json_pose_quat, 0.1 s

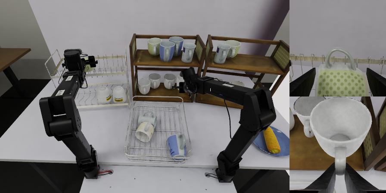R 417 -168 143, 77 -2 -64, -3 -100 0, 13. L 455 410 312, 97 20 -10, 20 -98 -2, 75. Camera -322 50 704, 76 2 -65, 2 -100 0
{"right": {"position": [0.417, -0.168, 0.143], "rotation": [0.004, 0.906, -0.012, 0.424], "gripper": 0.013}, "left": {"position": [0.455, 0.410, 0.312], "rotation": [0.074, -0.739, -0.068, -0.666], "gripper": 0.075}}

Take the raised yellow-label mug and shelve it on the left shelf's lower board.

{"right": {"gripper": 0.000}, "left": {"position": [0.455, 0.411, 0.315], "rotation": [0.076, -0.737, -0.069, -0.668], "gripper": 0.074}}
